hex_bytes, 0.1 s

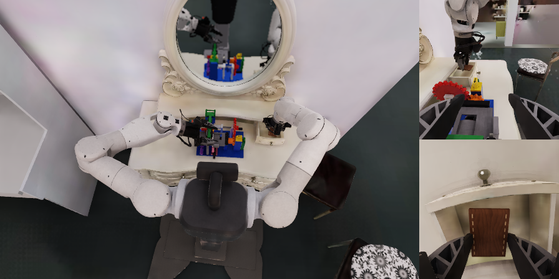R 360 1167 687, 3 99 14, -97 0 24, 45. L 30 1018 563, 92 40 -1, -2 2 -100, 61. Camera 1242, 1 88 47, 100 -1 0

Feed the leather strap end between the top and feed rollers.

7F88007D2800800800FFF84B7F68347FF7FB808406
